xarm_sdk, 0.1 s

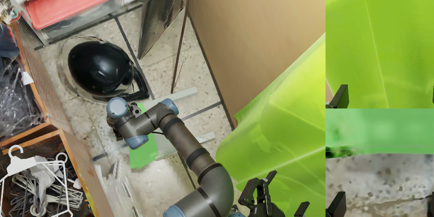R 569 84 112, 2 13 -99, -99 14 0, 88. L 128 -240 942, 43 -84 -33, -90 -41 -15, 88. Camera 207 18 1808, 20 -9 -98, -39 -92 0
right.set_servo_cartesian([569.2, 83.8, 111.8, -179.9, 7.6, -98.1])
right.set_gripper_position(850)
left.set_servo_cartesian([128.1, -239.7, 941.6, -156.0, -69.1, -88.4])
left.set_gripper_position(850)

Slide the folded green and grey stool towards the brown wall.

right.set_servo_cartesian([569.5, 84.9, 107.7, -180.1, 7.7, -98.9])
left.set_servo_cartesian([128.1, -239.8, 941.6, -155.9, -69.1, -88.4])
